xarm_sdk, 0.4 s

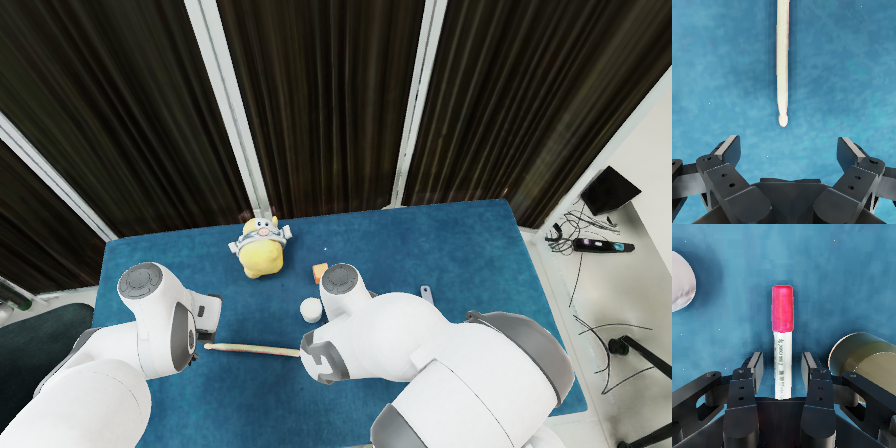R 356 -55 25, -5 -9 -99, 6 -99 9, 36. L 348 293 134, 0 0 -100, -99 15 0, 85. Camera 66 -2 1110, 49 -3 -87, -7 -100 -1
right.set_servo_cartesian([355.9, -54.8, 24.6, 175.0, 3.4, 3.3])
right.set_gripper_position(358)
left.set_servo_cartesian([347.7, 292.6, 133.5, 179.8, 0.0, -98.4])
left.set_gripper_position(848)

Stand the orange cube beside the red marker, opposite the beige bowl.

right.set_servo_cartesian([378.0, -41.7, 97.0, 175.8, 3.0, 4.4])
right.set_gripper_position(360)
left.set_gripper_position(850)
